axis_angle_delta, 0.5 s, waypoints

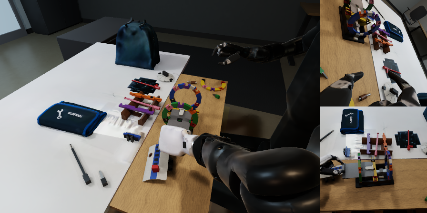R 361 -260 180, 58 67 -45, 71 -16 68, 41, tips 9 87 177, 9 148 190, -6 89 119, -24 94 123, -44 99 121. L 423 170 98, 7 -77 -63, 100 9 -1, 30, tips -14 100 176, -12 153 179, 3 103 116, 23 104 115, 41 111 118. Camera 312 608 570, 28 -72 -63, -93 -36 0

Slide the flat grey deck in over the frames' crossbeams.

right position: 0.0 0.0 0.0; rotation: 0.15 0.02 0.99 0.1; gripper: 4.4; thumb: 0.0 0.1 0.0; index: 0.0 -0.1 0.0; ring: 0.0 0.0 0.0
left position: 0.2 -1.2 0.1; rotation: -0.89 0.36 0.28 0.4; gripper: 0.0; thumb: 0.0 0.0 0.0; index: 0.0 0.0 0.0
